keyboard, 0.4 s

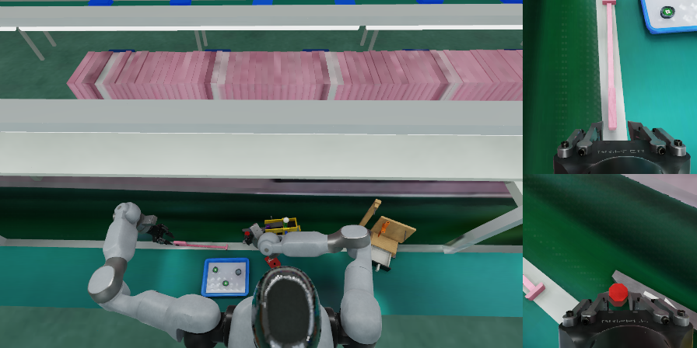R -94 1348 553, -36 79 49, 80 0 60, 25. L -474 1314 507, 41 91 -3, -7 0 -100, 33. Camera 1383, -1 82 57, 100 2 0

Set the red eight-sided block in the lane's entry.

R> d1 f9 x5
